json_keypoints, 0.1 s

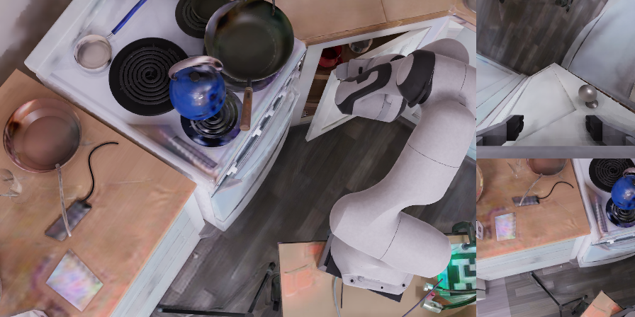R 145 -523 -105, 24 -25 -94, 92 36 14, 76. Camera 233 260 1569, 9 -23 -97, -92 -38 0
{"arm": {"points": [116.1, -492.7, 7.6, 100.7, -540.4, -111.6, 189.1, -505.7, -98.3]}}

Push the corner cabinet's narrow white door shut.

{"arm": {"points": [142.0, -510.9, 2.7, 127.0, -567.0, -113.2, 215.5, -526.5, -102.9]}}
